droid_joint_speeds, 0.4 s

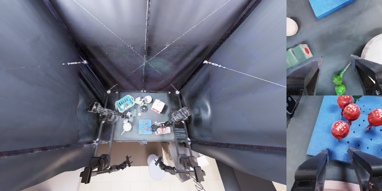R joints 32 6 54 40 -27 -25, -166 -99 36, -16 77 -61, 98 21 1, 31. L joints -8 -20 57 -1 24 15, -42 180 72, -8 -46 -88, -92 37 -11, 49. Camera -252 44 1246, 44 -3 -90, 0 -100 3

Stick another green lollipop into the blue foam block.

[0.00, 0.07, 0.01, -0.11, -0.07, 0.12, 0.51, 0.07, -0.13, -0.15, 0.01, 0.91, 0.30, 0.19]
